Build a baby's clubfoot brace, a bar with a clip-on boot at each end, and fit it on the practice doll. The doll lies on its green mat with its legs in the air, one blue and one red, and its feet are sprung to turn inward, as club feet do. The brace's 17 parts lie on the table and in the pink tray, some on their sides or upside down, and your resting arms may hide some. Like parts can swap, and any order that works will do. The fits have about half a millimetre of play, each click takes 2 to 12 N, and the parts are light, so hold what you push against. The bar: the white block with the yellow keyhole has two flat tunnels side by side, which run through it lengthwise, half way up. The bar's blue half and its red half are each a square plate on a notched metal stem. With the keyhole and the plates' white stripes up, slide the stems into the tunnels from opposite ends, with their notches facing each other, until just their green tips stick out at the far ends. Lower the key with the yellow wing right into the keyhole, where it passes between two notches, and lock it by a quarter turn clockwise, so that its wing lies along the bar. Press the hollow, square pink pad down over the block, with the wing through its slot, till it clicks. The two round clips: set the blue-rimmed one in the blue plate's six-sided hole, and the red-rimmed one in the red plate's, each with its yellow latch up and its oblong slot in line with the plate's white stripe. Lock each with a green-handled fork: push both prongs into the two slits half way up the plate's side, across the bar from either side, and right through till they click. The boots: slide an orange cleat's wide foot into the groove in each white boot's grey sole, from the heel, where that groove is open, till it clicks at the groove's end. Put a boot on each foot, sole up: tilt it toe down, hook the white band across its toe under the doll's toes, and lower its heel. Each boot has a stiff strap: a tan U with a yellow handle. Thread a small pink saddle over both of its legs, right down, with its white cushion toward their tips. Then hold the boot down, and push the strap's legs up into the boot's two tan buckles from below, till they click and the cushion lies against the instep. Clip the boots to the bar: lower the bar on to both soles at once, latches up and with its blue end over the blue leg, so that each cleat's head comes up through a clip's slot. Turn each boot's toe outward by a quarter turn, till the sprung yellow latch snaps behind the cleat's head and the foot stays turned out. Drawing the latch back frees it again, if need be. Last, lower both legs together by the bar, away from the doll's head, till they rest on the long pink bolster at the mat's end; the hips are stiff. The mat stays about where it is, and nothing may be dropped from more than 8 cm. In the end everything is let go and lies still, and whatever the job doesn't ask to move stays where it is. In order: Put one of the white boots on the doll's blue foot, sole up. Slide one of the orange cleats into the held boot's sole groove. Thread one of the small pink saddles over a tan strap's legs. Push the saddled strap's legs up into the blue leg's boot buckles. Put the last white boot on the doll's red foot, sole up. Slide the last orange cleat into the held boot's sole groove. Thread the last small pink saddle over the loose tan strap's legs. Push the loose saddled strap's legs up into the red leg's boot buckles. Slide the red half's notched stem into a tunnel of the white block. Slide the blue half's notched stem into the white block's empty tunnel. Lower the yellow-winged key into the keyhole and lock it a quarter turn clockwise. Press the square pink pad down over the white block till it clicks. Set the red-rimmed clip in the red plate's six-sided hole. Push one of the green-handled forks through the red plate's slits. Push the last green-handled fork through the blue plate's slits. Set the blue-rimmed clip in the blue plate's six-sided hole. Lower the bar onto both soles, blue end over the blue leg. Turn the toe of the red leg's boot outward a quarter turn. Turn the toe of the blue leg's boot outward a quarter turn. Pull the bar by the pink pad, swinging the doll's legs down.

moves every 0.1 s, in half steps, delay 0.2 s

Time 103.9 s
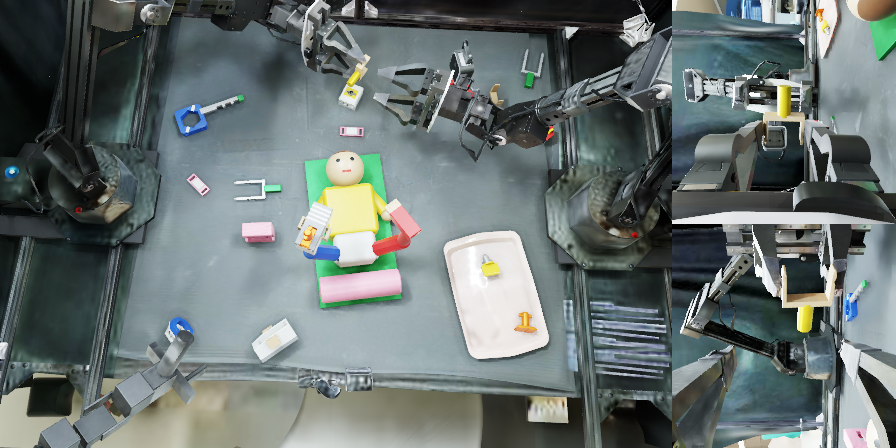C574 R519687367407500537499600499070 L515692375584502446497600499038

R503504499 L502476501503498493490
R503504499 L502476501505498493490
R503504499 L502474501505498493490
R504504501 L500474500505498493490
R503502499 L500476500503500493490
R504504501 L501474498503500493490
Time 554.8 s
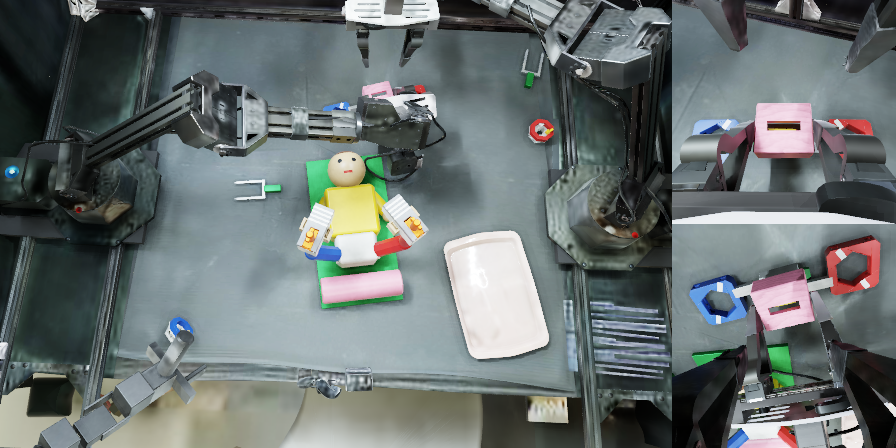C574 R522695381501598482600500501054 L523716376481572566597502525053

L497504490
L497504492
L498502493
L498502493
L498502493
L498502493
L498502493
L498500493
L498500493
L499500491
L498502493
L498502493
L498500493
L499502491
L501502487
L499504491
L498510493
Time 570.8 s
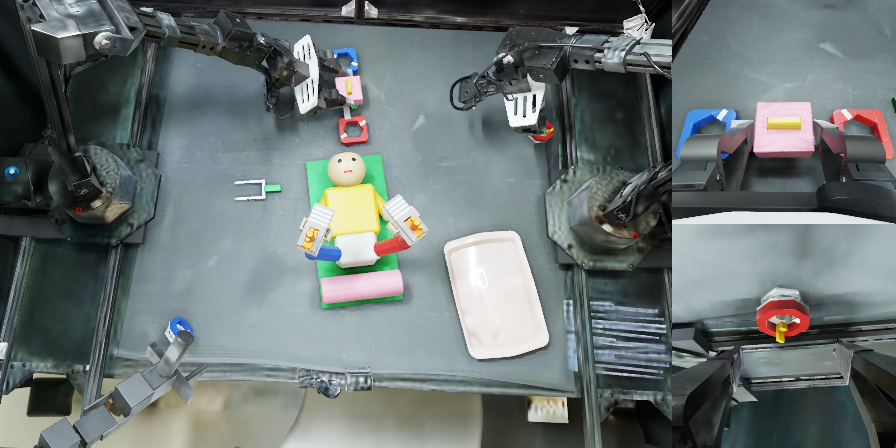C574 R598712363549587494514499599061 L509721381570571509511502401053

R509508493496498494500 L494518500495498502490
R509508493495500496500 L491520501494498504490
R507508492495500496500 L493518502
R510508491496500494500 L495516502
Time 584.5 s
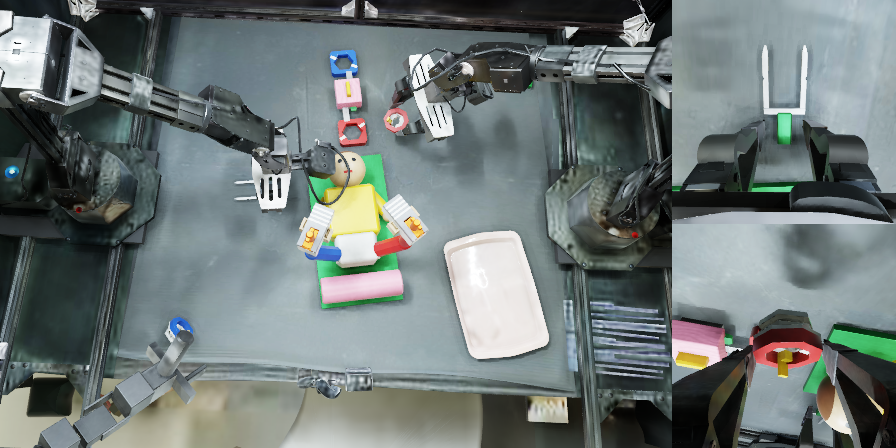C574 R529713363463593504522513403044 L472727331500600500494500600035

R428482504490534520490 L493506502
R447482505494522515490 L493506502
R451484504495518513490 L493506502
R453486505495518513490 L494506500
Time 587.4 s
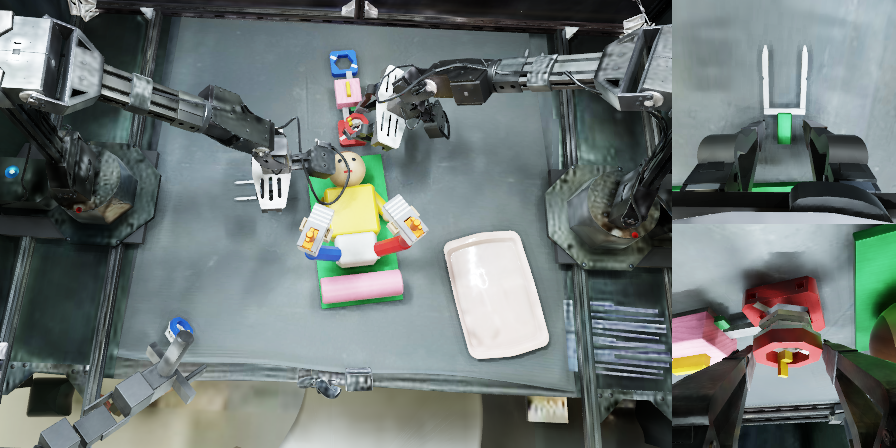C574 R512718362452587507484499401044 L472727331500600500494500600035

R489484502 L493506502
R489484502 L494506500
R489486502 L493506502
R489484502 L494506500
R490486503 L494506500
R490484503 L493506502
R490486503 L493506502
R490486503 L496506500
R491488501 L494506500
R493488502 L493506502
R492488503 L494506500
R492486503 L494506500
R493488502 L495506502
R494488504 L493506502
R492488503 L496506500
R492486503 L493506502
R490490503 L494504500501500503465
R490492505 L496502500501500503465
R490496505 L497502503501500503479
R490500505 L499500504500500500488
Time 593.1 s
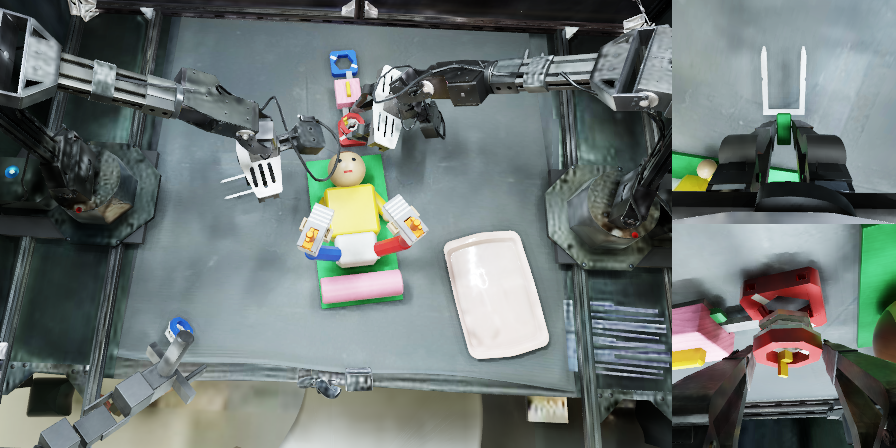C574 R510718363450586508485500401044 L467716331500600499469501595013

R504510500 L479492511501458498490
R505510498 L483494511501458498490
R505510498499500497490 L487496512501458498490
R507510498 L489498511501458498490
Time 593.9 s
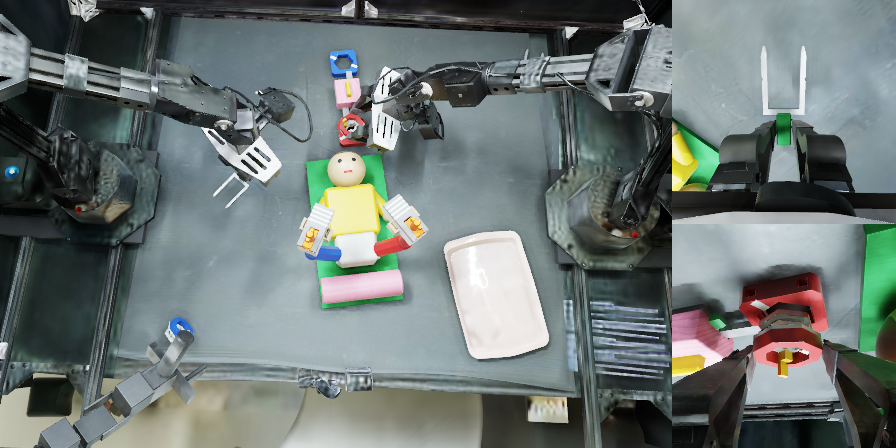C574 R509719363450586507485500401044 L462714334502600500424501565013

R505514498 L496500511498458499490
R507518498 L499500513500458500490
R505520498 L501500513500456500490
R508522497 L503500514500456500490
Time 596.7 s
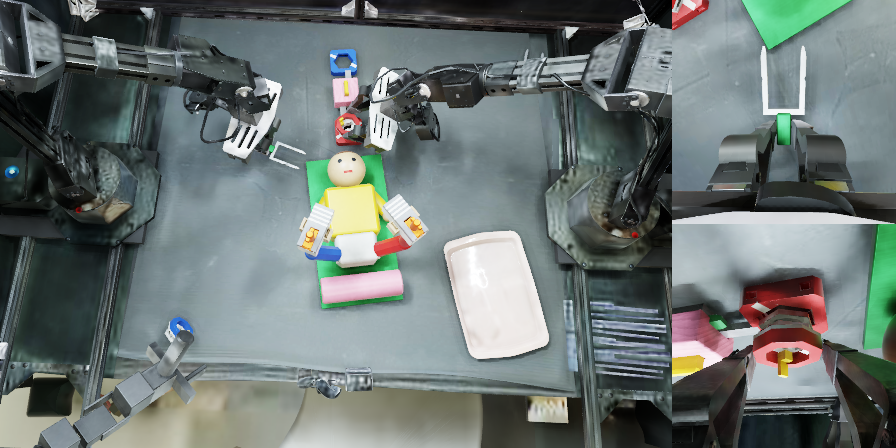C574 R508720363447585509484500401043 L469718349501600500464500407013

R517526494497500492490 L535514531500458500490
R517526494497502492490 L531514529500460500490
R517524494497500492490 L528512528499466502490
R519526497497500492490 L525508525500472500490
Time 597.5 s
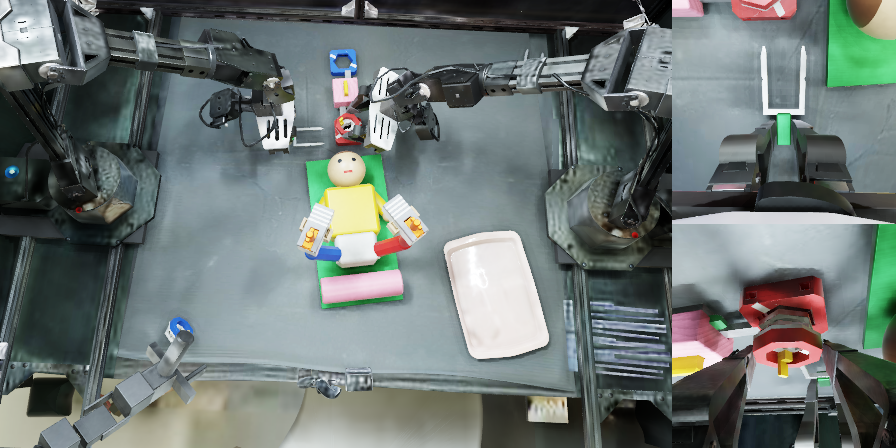C574 R507720363447584508484500401043 L477722355499600500505500400013

R517526494497500492490 L514508508499494508490
R519526495497500492490 L514508508502494507490
R517526494497502492490 L512504507502496505490
R517524494497500492490 L509502505
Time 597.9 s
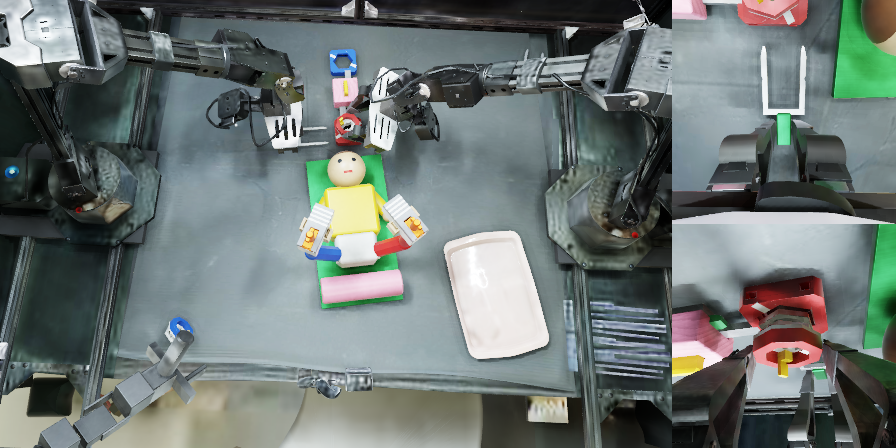C574 R507720363447584509484500401043 L479724356495600499510499400013

R519524495497500492490 L507498503
R519526495497500492490 L506496500
R517526494497500492490 L506496502
R519524495497500492490 L504496500
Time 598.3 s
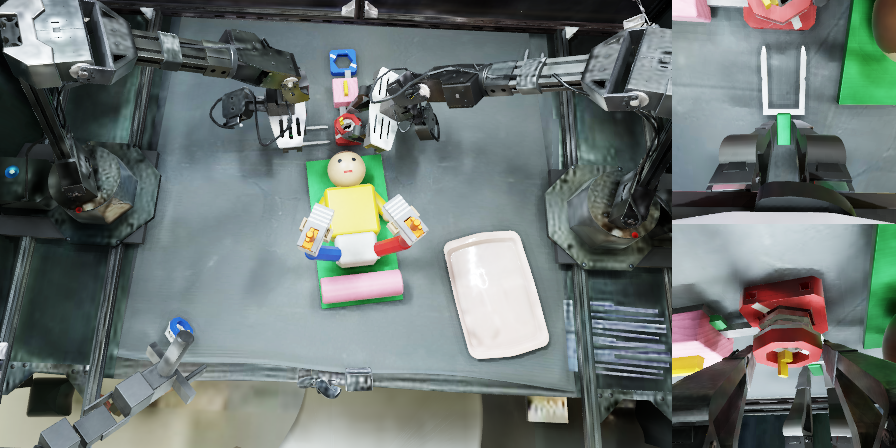C574 R507720363447585509484500401043 L480725357493600499511500401013

R519528495497500492490 L504496500
R519526495497500492490 L504498500
R518526492497500492490 L504496500
R519524495497500492490 L504496501
R519526495497500492490 L504498500
R519526495497500492490 L504498500
R520528493497500492490 L504498500
R519524495497500492490 L504496500
R519526495497500492490 L506496500
R518526492497500492490 L504498500
R517526494497500492490
R517524494496500494490
R517524494496500494490 L504496501
R519526495497500492490
R519526495497500492490 L504498500
R520524493497500492490
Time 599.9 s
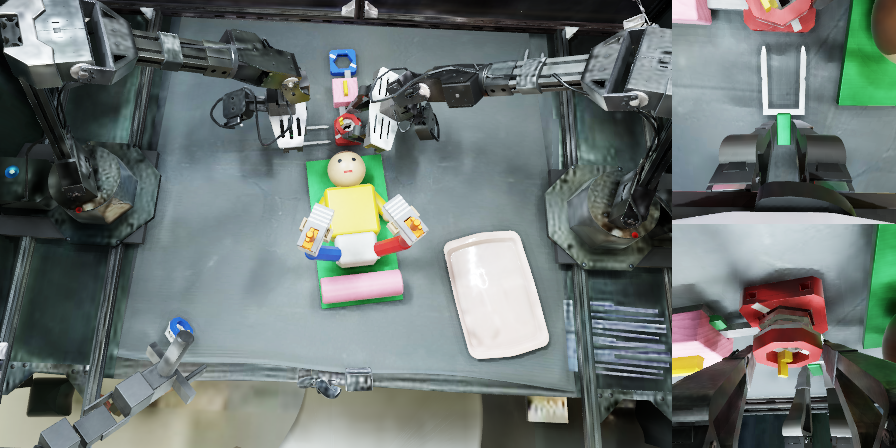C574 R507720363447584508485500401043 L480725357493600499511500401013

R516518493495504490490
R514512497494506487490
R511506498494506487490
R510500497494506487490 L502496501
R507502498495502490490
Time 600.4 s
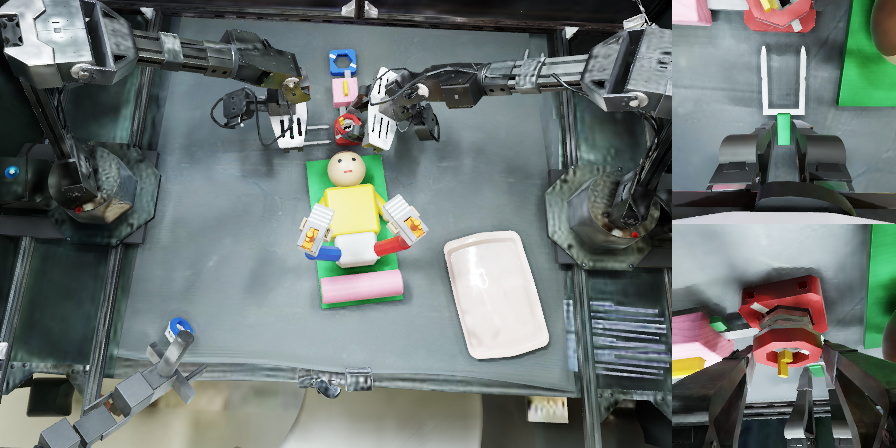C574 R508720363450586508482499402043 L480725357493600500511500401013

hold
hold
hold
R502502501
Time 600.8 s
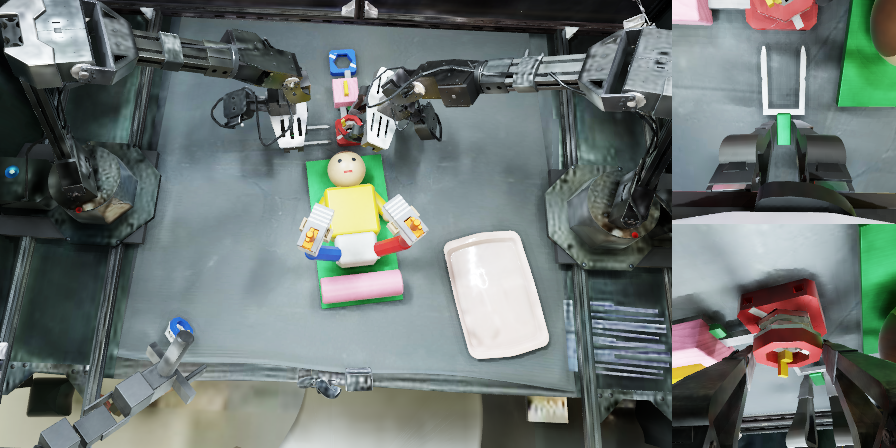C574 R509720363454589507481497402043 L480725357493600500511500401013

R504506501
R502510501
R502512501
R503508499
R503506499
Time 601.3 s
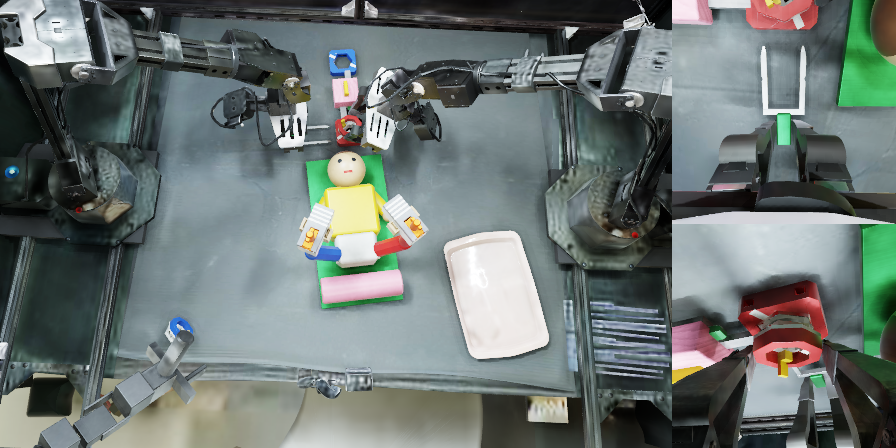C574 R509721363454589507481498402043 L480725357493600500511500401013

R504502501
R504502500
R504502500
R504502500
R504502500
R504502500
hold
R504502500
R504502500
R504502500
R503504497
R503504499
hold
R503502499
R504504500
R504510500501500503490
R505516498502500505490
R505518498
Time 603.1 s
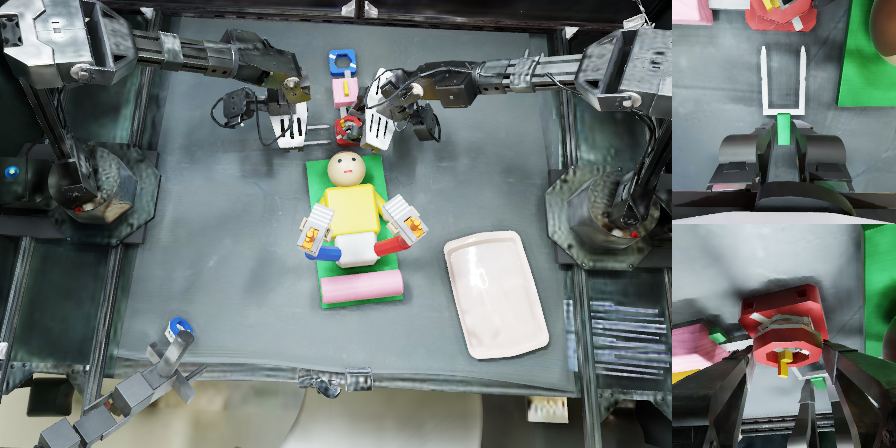C574 R508721363454588507481498402043 L480724357493600500511500401013

R507516498
R505510498
R508510497
R507508498
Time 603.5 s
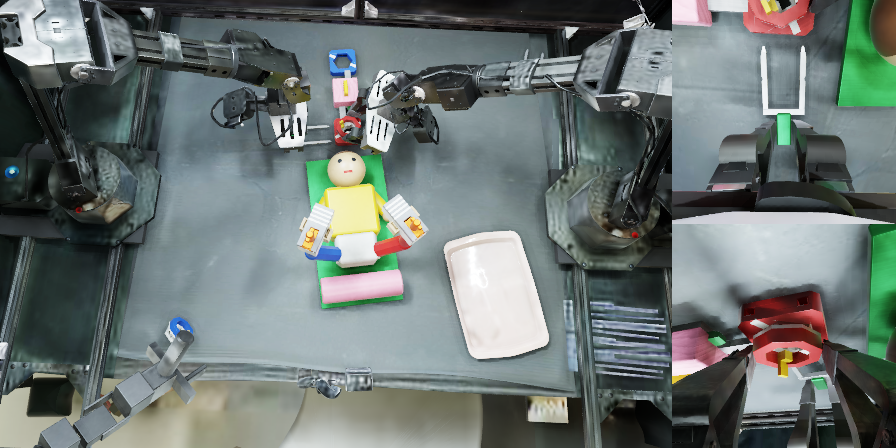C574 R508722363451587508481498402043 L480724357493600500511500401013

R505508498
R508508497
R507508498
R505506498
R505506498
R508508497
R507508498
R507508498
R507506498
R508506497
R507508498
R504504500
R504504500
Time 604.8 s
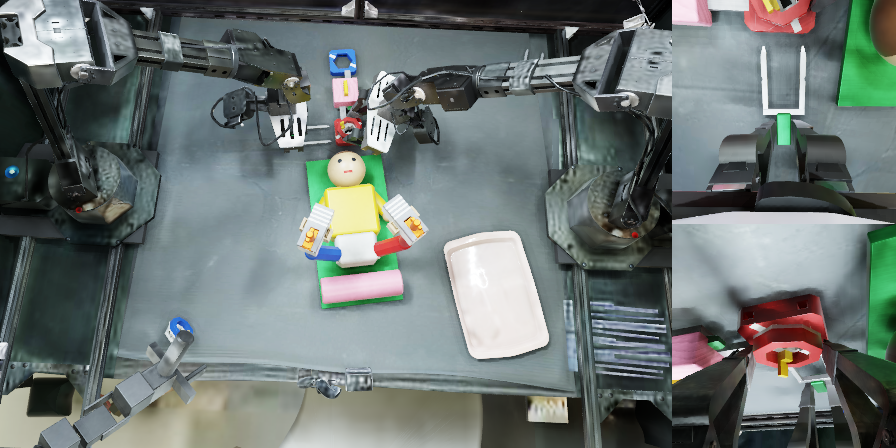C574 R508723363452587508481498402043 L480724357493600500511500401013

R504504500
R503504499
R504504500
R503504499
R503504497
R503504499
R503504497
R503504497
R503502499 L505502504498504499490
R500500500 L508504507499506497490
L511506511498508495490
L506512511497508497490
L504512512
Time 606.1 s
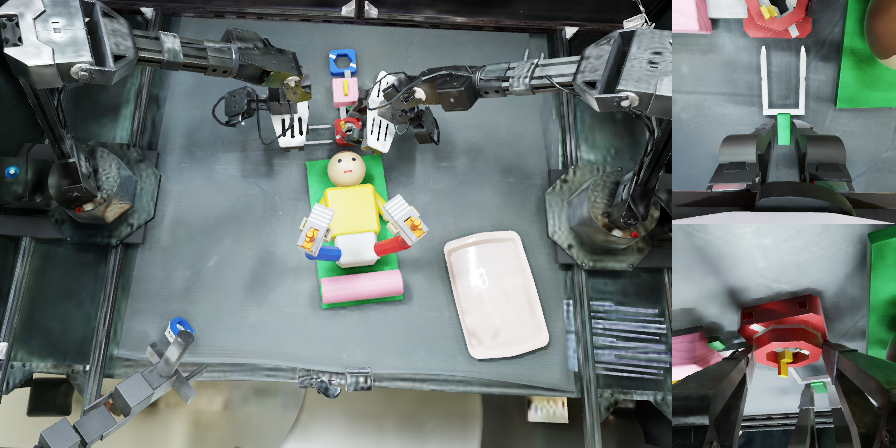C574 R508723363452587508481498402043 L482724357495600500508500400013

L499510508
L498508506
L496510505
L499508504
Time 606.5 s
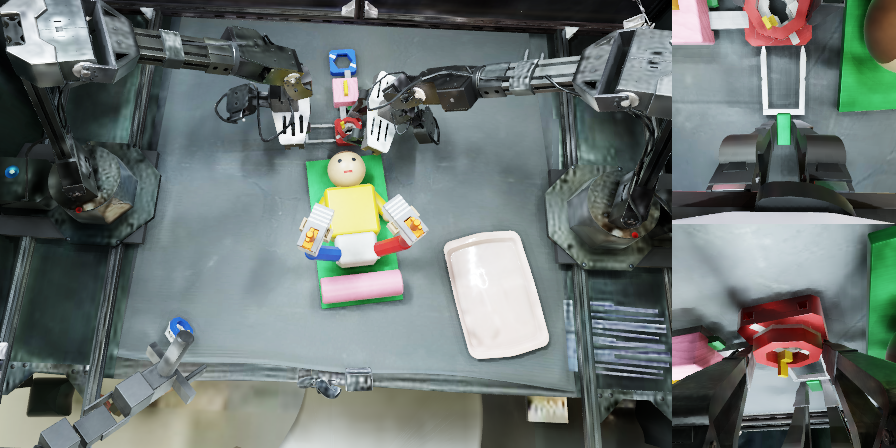C574 R508723363452587508481499402043 L483724358496600499505499400013

L497508503
L497510503
L496508505
L496508505
L497508503
L496508505
L497508503
L497508503
L498512506
L497514507
L497514507
L495510507
L495510507
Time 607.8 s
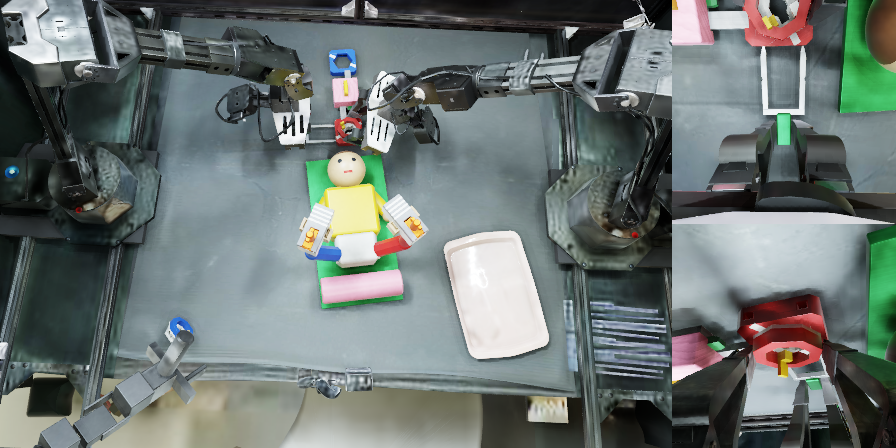C574 R508723363452587508481498402043 L483725358496600499505499400013

L496510505
L496508505
L496508505
L496508505
L496508505
L496508505
L496508505
L496510505
L499508504
L496508505
L496508505
L496508505
L498508506
L500508506
L502508505
L504506506
L505504504
L507506503500500500490
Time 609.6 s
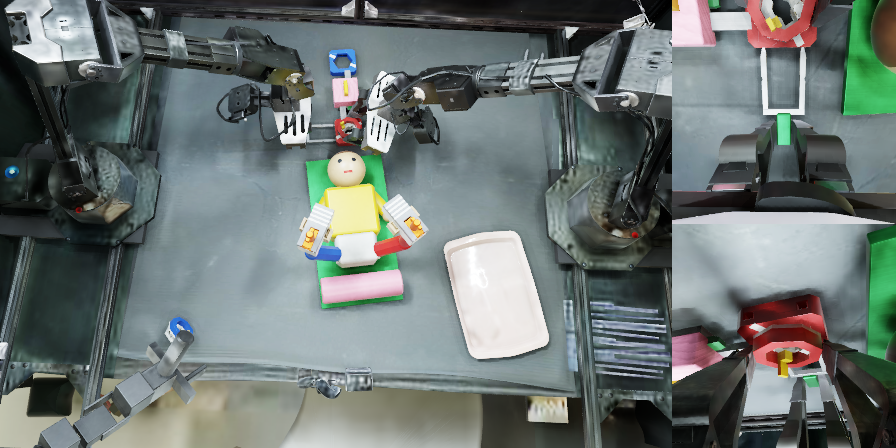C574 R508723363452587508481498402043 L483726359496600499505499400013

L511508504501500496490
L514508503
L514506501500500494490
L512504502
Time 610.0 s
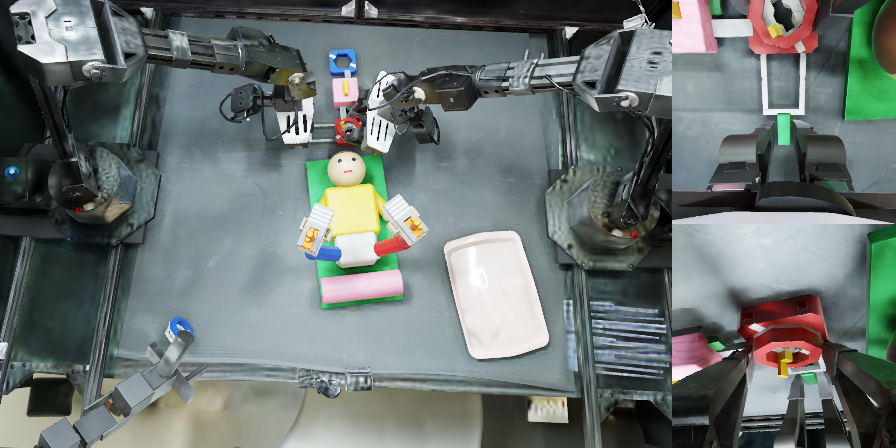C574 R508723363452587508481498402043 L484726359497600499505499400013

L508504501
L504504501
hold
hold
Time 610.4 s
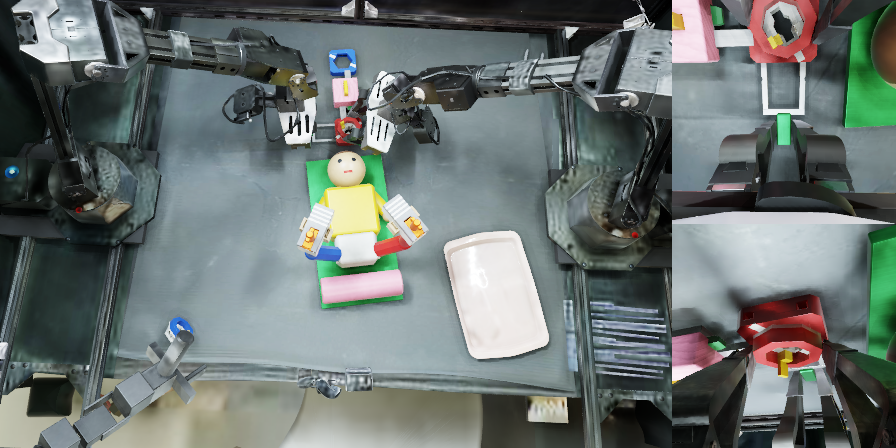C574 R508723363452587508481498402043 L486727360499600500505500400013

hold
hold
hold
hold
hold
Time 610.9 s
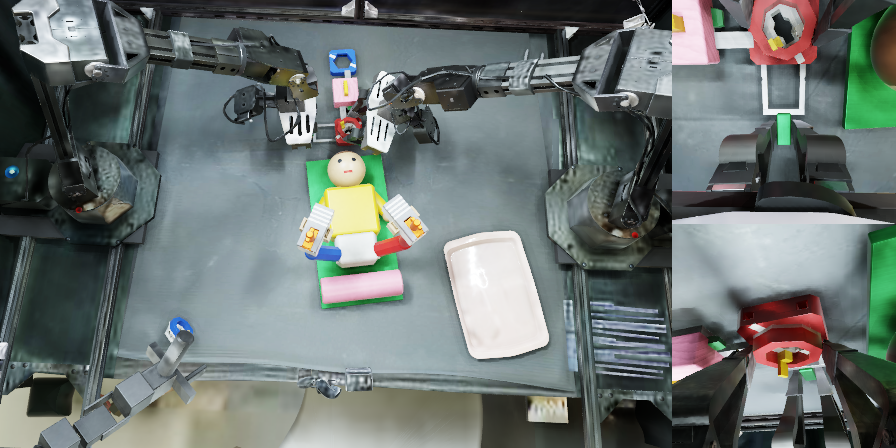C574 R508723363452587508481498402043 L486727360500600500505500400013

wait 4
L506502500501498498490
L515502500500500494490
L523500501
L527500502
L532500502
L534500500
L526498499
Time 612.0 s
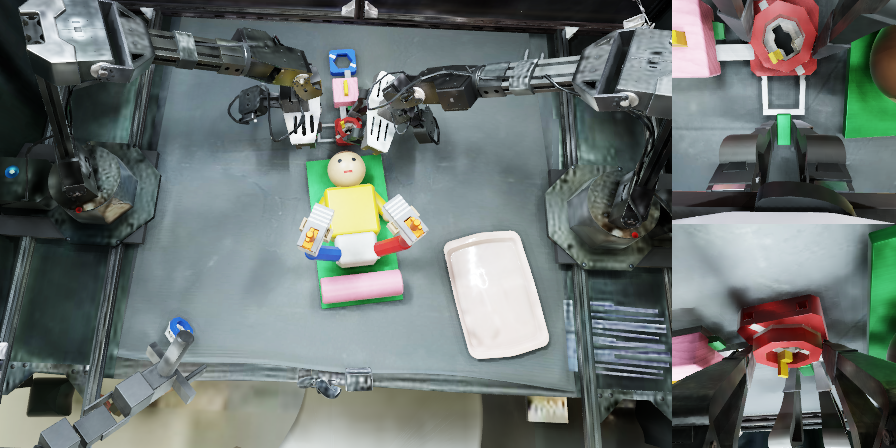C574 R508723363452587508481498402043 L489727360501600499505499400013

L526500499
L528500500
L532498500
L533498498
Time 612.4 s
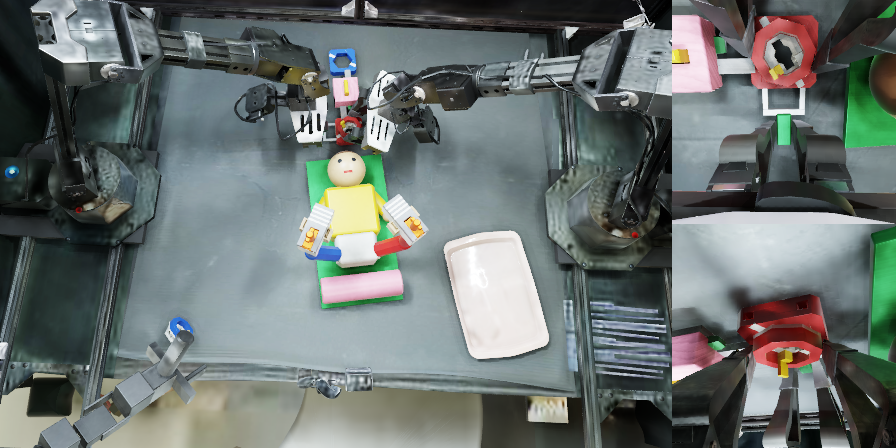C574 R509723363452587508481498402043 L492727360500600499504499400013

R497502497 L536498497502498494490
R496500494 L537500497502498494490
R496502494 L533498498502500494490
R496502494 L527498496502500494490
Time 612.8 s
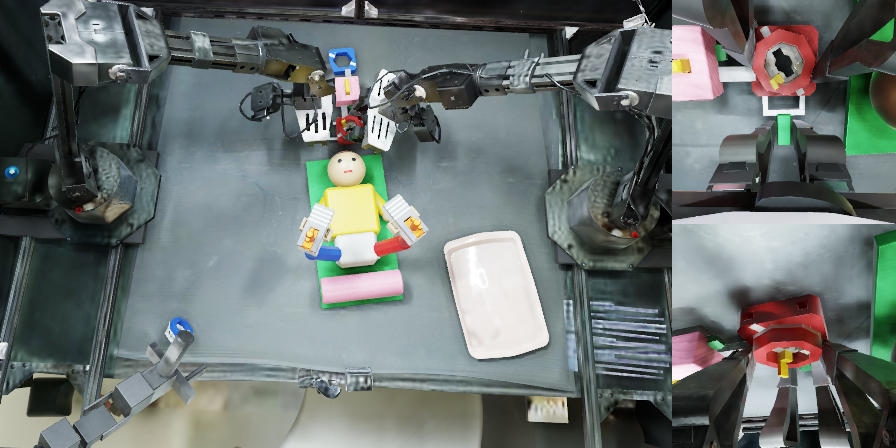C574 R509723364452588508481499402043 L494727361499600499505499400013

R496502494 L523498496503500493490
R496502494 L520498497502500494490
R496502494 L520498497502500494490
R496502494 L519500497502500494490
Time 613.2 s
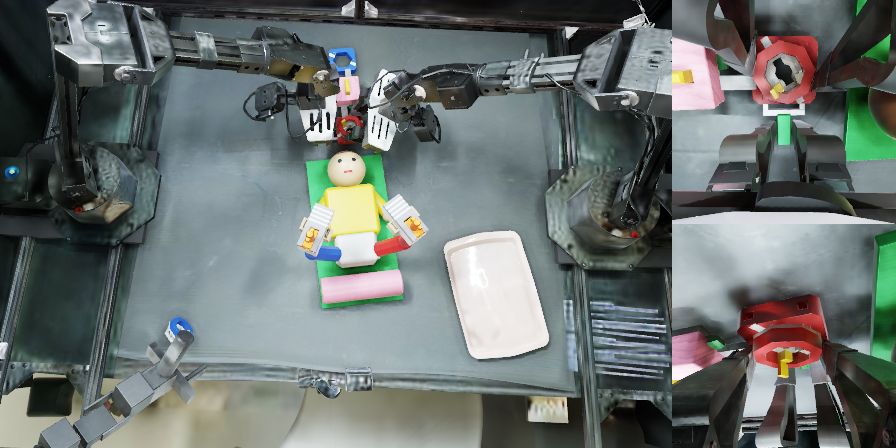C574 R509723364452588508481499402043 L495727361499600499505499400013

R496500494 L517500496502500494490
R496502494 L516500498502500494490
R496502494 L519498497502500494490
R496502494 L519498497502500494490
R496502494 L517500496502500494490
R496502494 L519498497502500494490
R496502494 L519498497502500494490
R496502494 L519498497502500494490
R496502494 L525498497502500494490
R495502496 L529496498502500494490
R496502494 L533496498503500493490
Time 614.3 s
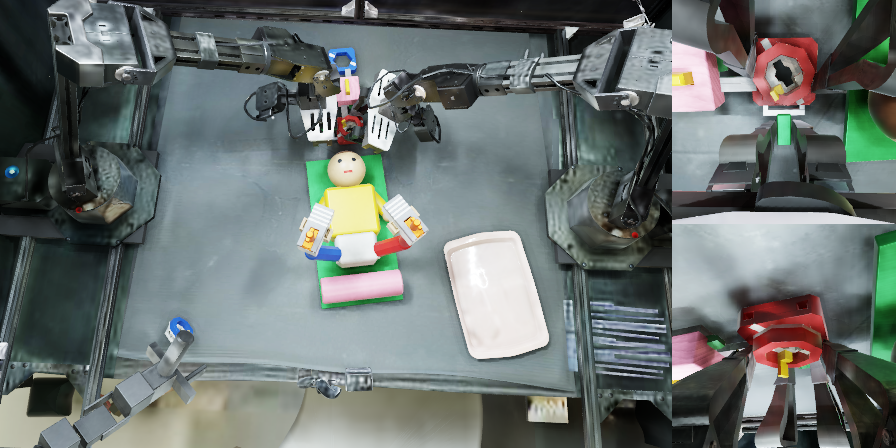C574 R509723364452588508481499402043 L496727361499600499505499400013

R496502494 L529498498503500493490
R496502494 L525498497502500494490
R496502494 L523498496502500494490
R494500493 L523496496503500493490
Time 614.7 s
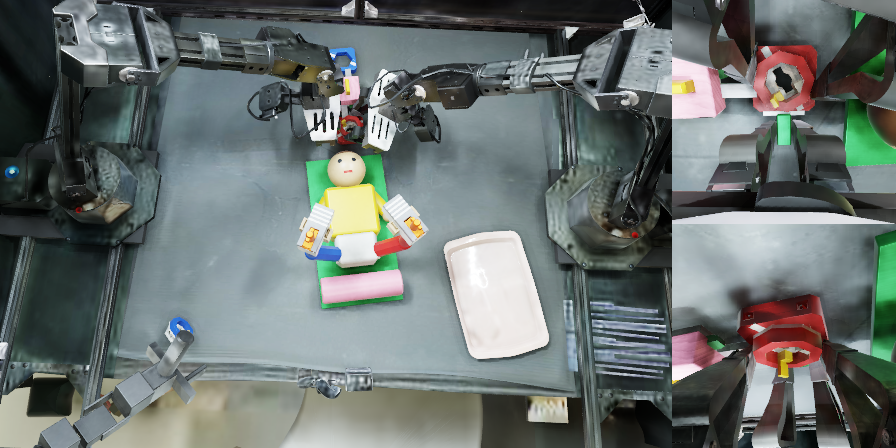C574 R509723364452588508481499402043 L497727361499600499505499400013

R496502494 L523498496503500493490
R495502492 L521498495503500493490
R496500494 L523498496503500493490
R497502492 L521498495503500493490
R497502492 L523498496503500493490
R495502492 L523498496503500493490
R496502494 L522498498503500493490
R496502494 L523498496503500493490
R496502494 L521498495501500492490
R495502492 L523498496501500492490
R497502492 L522498498503500493490
R496502494 L520498497503500493490
R496502494 L522498498503500493490
R496500494 L523498496503500493490
R497502492 L523498496501500492490
R494500493 L523498496503500493490
R495502492 L527498498503500493490
R495502492 L533496498503500493490
R496502494 L531496497501500492490
R494500493 L531496497501500492490
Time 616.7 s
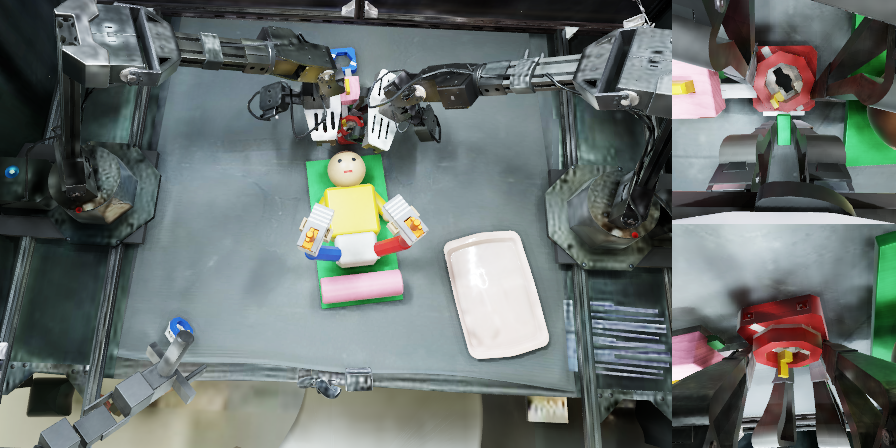C574 R509723364453588508481499402043 L497727361499600499505499400013

R495502492 L529496496502500490490
R493502491 L529496496502500490490
R492500493 L529496496502500490490
R493502491 L529498496502500490490
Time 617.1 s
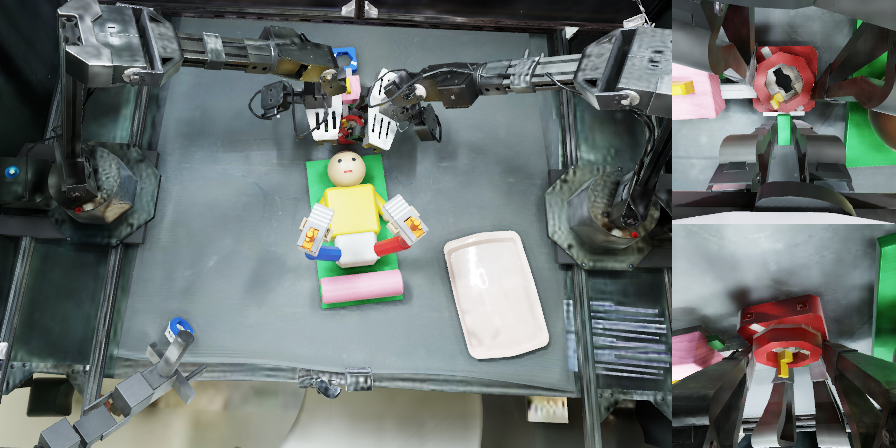C574 R509723364453588508480499402043 L497727362498600499505499400013

R493502491 L529498496502500490490
R493502491 L529496496502500490490
R493502491 L529496496502500490490
R493502491 L529496496502500490490
R493502491 L529496496502500490490
R493500491 L529496496502500490490
R492500493 L529496496502500490490
R493500491 L529496496502500490490
R493502491 L529496496502500490490
R493500491 L530496495502500490490
R493500491 L529496496502500490490
R493502491 L529496496502500490490
R493502491 L529496496502500490490
R496502494500500500526 L516496498502500494540
R502502501500500500526 L500498500500500500540
R501500498500500500522 L495498496499500502540
R501496503 L494496500499500502525
R499496502 L495472502501500503512
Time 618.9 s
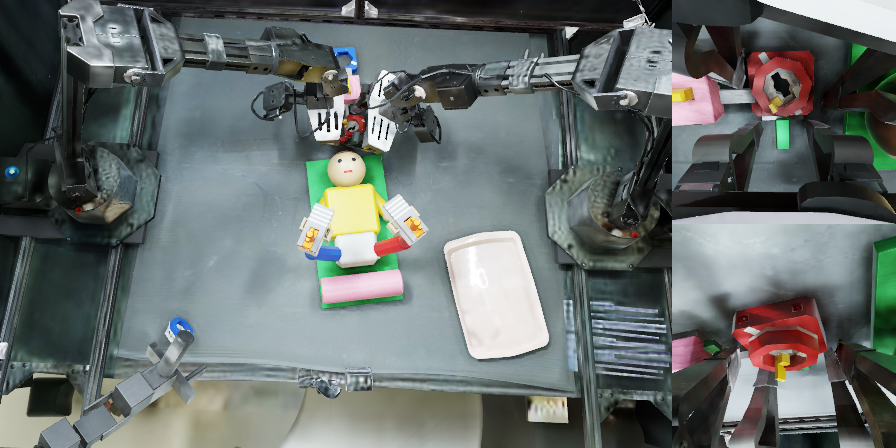C574 R509724364453588508480498402066 L499727361499600499505499400047

R501496503 L499444502
R513472501 L496418488499506497500
R525448497 L494398472499514491500
R546428499507494498500 L485400449496528488500
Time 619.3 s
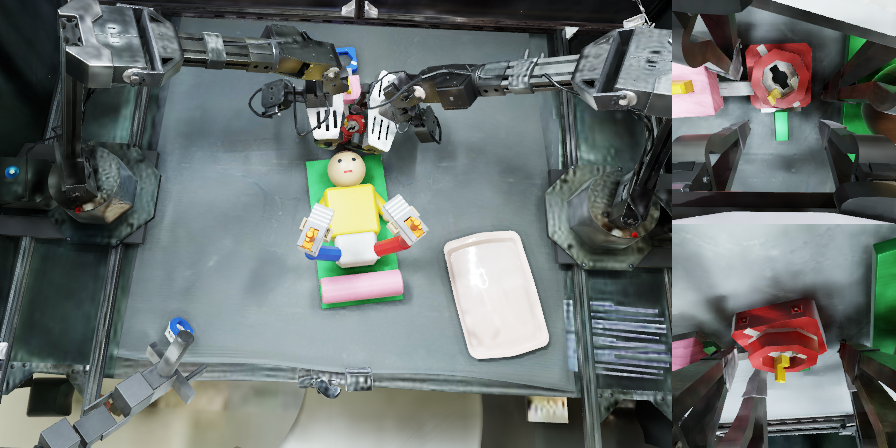C574 R510724363454588507480498402068 L497724361496600498504498400065

R561420504515490495500 L477414427494538487500
R570434514521486491500 L469432419494538489500
R574448518524484488500 L466440422495536490500
R558464516521486489500 L471454442497528492500
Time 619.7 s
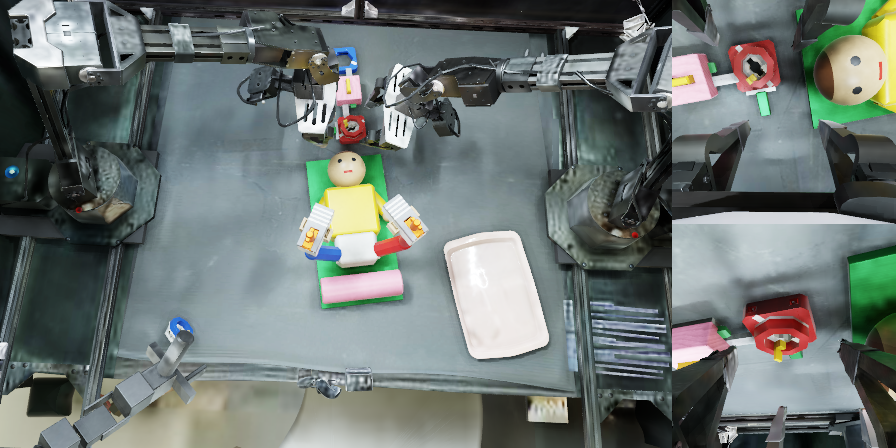C574 R518715362457590509485503401068 L495710354501600495488496401065

R561474520522486487500 L467460442497528492500
R569480521524484483500 L463460436495534492500
R555484517518490486500 L471468448496526494500
R557490518519490484500 L470476445496528494500
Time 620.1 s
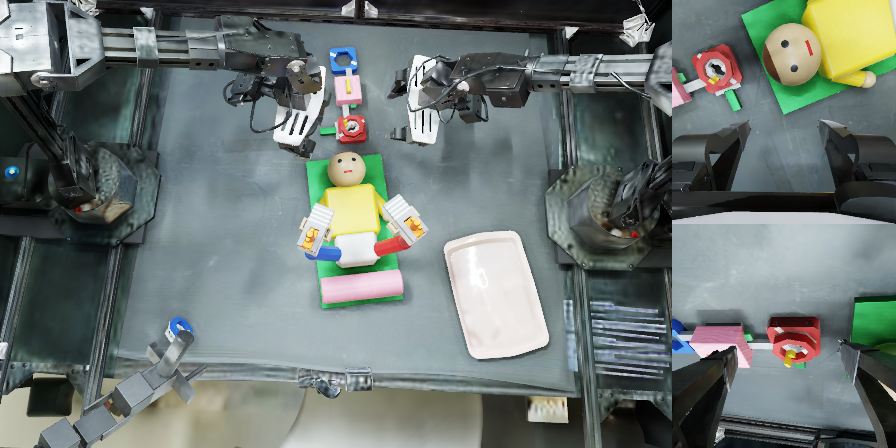C574 R529711364465592516496516401068 L490702344505600492469494405065

R570500519521486478500 L466480439493534495500
R554498517517488485500 L474482451495526496500
R557502518515488482500 L473488449495526496500
R569508522518488477500 L468490445493534495500
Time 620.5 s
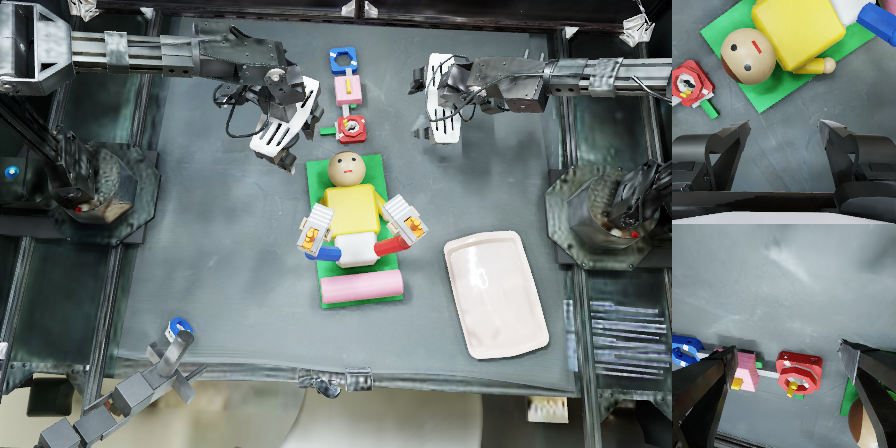C574 R539711366474594524506526404068 L485698335507599488452493412065

R553504518515490482500 L475492454495526496500
R557506520515488478500 L476494452494528498500
R567510520516486474500 L470498445494534498500
R552508516514490480500 L476498456496526499500
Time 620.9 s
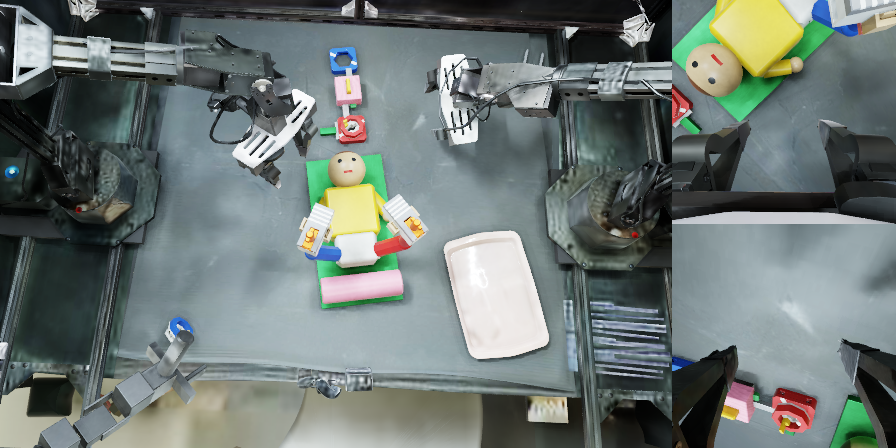C574 R549714369484594530517533407068 L482697328507598484438491422065

R555506519514490480500 L475500454494528500500
R566506524516486474500 L471502448492534499500
R579508524519482469500 L464504439492540499500
R580506527521482468500 L463506436492542499500
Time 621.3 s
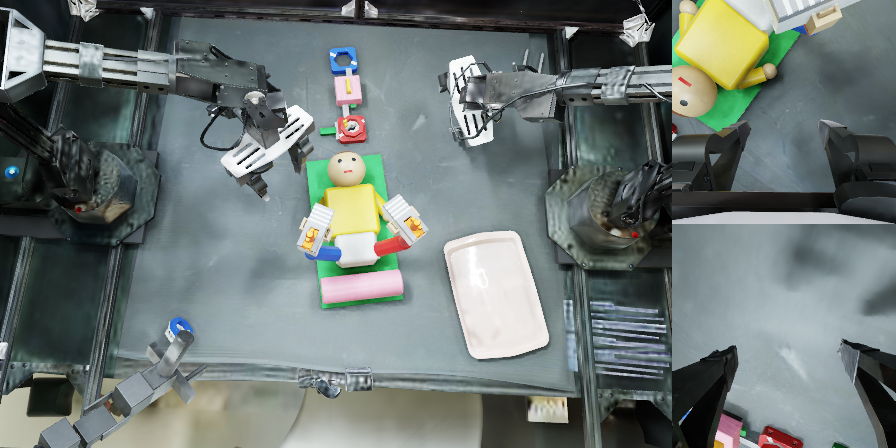C574 R558716371496593537528537411068 L478697321505598480425490435066

R577500528521482468500 L462504438490542498500
R575496529521480468500 L461504440489540500500
R573494528521480468500 L458506443489540500500
R571494528520480465500 L456504442490542498500
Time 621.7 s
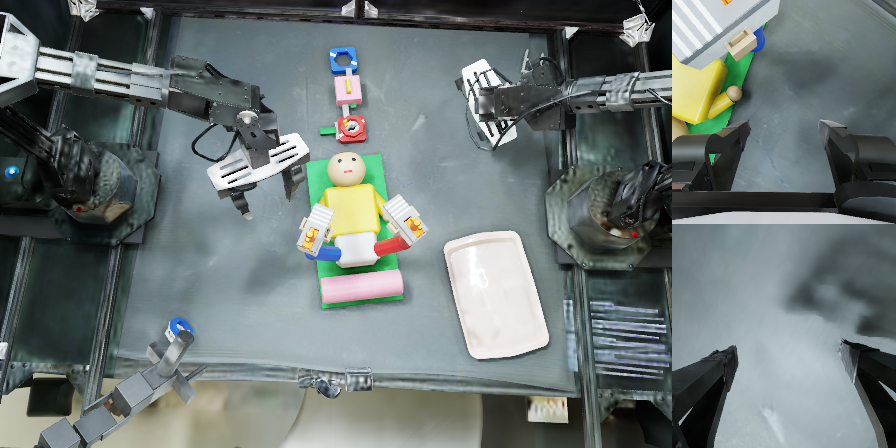C574 R571718375509587548545539420068 L473698311500597474411488456066

R566492528519478467500 L455504444488542498500
R563490527519478467500 L453504443488542498500
R559492525519478467500 L452504447488540498500
R558494523518478466500 L451506449488540498500
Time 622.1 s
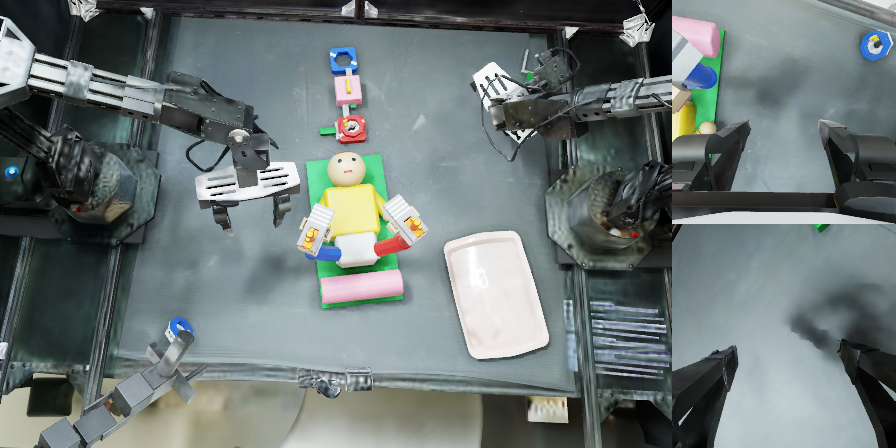C574 R582717379519578560563537431068 L467699302494595468402488481066

R553498518516476465500 L451504449488540498500
R552504516513476462500 L449504450488540498500
R548508514510476463500 L450504453486540499500
R545510511508476462500 L450506453486542499500
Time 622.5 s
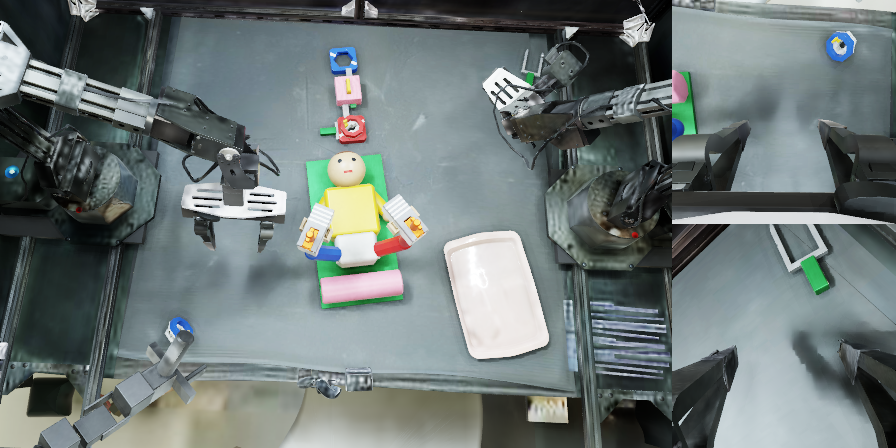C574 R590716383524567570578530445068 L460699294489592464401490507066

R542514508506476464500 L454510454487540501500
R541516505506474464500 L454514454487540501500
R538516502504472463500 L457520455486540503500
R534516500503472465500 L457526455485540505500
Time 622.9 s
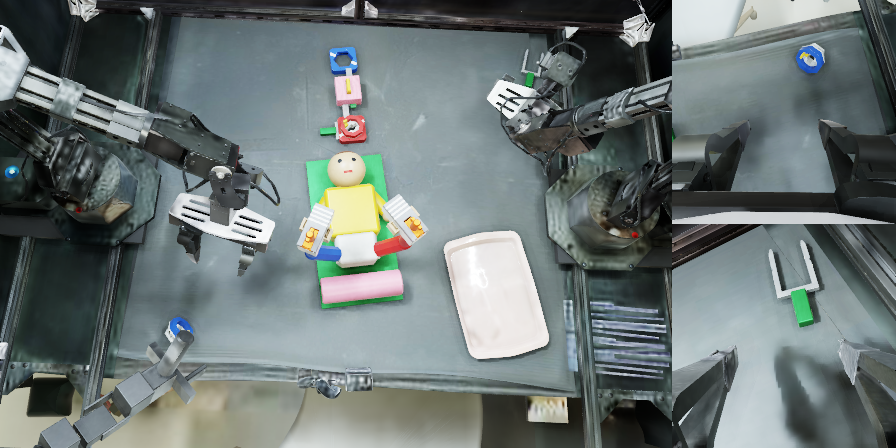C574 R596718385526558577590515459068 L453700286481589460405495532066

R526512499501482477500 L462530453486540508500
R518506498501492487500 L463534451486540509500
R513502499 L469534453486536509500
R512502496 L476530458486532508500
